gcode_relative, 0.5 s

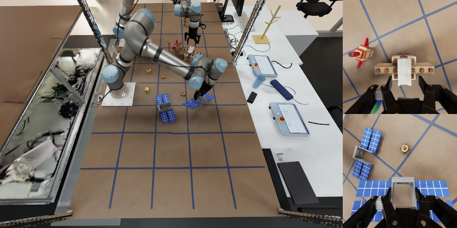R 628 -490 106, -30 -7 -95, 76 59 -28, 62. L 615 68 151, 1 1 -100, 92 -38 1, 68. Camera 434 -1131 991, -1 49 -87, 100 -1 -1

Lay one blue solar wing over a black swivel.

T1 G91 G1 X-17.1 Y14.2 Z9.2 A-5.5 B-5.4 C-6.1 S22.3
